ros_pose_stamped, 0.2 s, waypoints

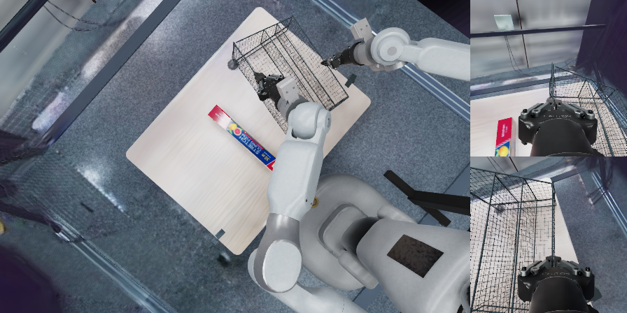R 562 -366 108, 37 8 -93, -24 -95 -18, 6. L 697 -143 227, 72 -19 -67, -24 -97 1, 4. Camera 547 120 1168, 3 -3 -100, -75 -66 0
right_pose: {position: {x: 0.5622, y: -0.3664, z: 0.1085}, orientation: {x: -0.972, y: 0.136, z: -0.181, w: 0.066}}
right_gripper: {position: 0.0060}
left_pose: {position: {x: 0.6971, y: -0.1432, z: 0.2266}, orientation: {x: 0.907, y: -0.109, z: 0.403, w: 0.056}}
left_gripper: {position: 0.0039}

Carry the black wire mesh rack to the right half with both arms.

right_pose: {position: {x: 0.5623, y: -0.3675, z: 0.1064}, orientation: {x: -0.972, y: 0.135, z: -0.181, w: 0.064}}
right_gripper: {position: 0.0000}
left_pose: {position: {x: 0.6973, y: -0.1405, z: 0.2240}, orientation: {x: 0.907, y: -0.110, z: 0.403, w: 0.054}}
left_gripper: {position: 0.0000}
